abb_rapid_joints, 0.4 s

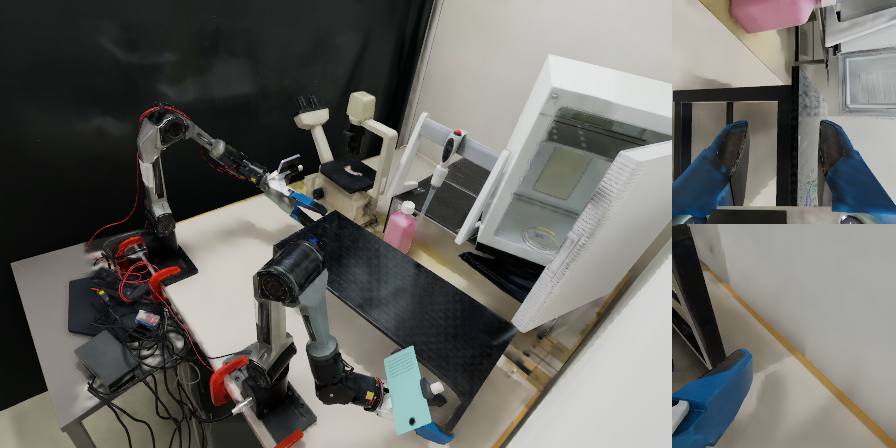R joints -72 91 -12 -38 -52 149, 243 -577 52, 71 -60 -37, -65 -76 -1, 62. L joints 2 96 -44 78 -59 11, 371 17 151, 44 -85 -30, 5 -31 95, 61. Camera -272 -663 862, 58 54 -61, 74 -66 12
T_ROB_R: MoveAbsJ [-72.2,90.7,-11.8,-37.8,-52.5,148.7], vmax, fine, tool0;
T_ROB_R: g_MoveTo 61.6;
T_ROB_L: MoveAbsJ [1.6,95.9,-43.9,77.9,-58.9,10.7], vmax, fine, tool0;
T_ROB_L: g_MoveTo 61.2;

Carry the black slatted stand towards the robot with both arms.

T_ROB_R: MoveAbsJ [-84.0,82.3,-10.6,-59.9,-51.9,160.4], vmax, fine, tool0;
T_ROB_R: g_MoveTo 62.3;
T_ROB_L: MoveAbsJ [3.9,88.0,-39.8,79.2,-55.8,8.9], vmax, fine, tool0;
T_ROB_L: g_MoveTo 62.8;
